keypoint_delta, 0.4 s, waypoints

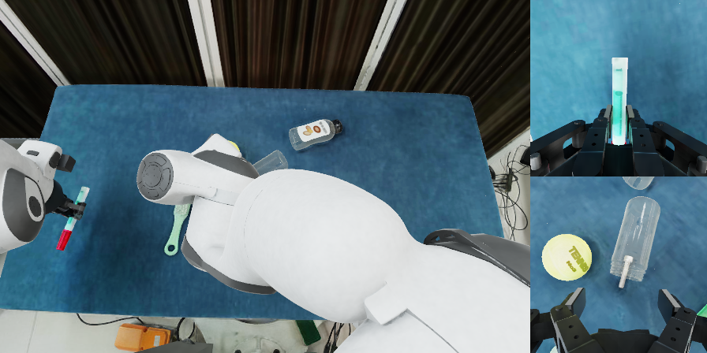R -69 793 292, 27 91 31, 74 1 -67, 78. L -417 780 216, 1 100 0, 98 -1 -21, 14. Camera 873, 1 93 36, 100 -1 0

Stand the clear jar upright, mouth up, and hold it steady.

R518500524555483516523482499 L500500500486500503514500497
